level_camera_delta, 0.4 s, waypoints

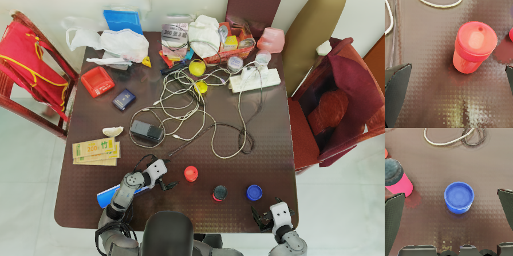R 243 946 83, -29 59 76, 95 4 32, 82. L -70 1010 206, 78 53 33, 43 -7 -90, 82. Camera 1108, 0 94 35, 100 0 0

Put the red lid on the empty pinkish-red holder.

L538508494506514509500
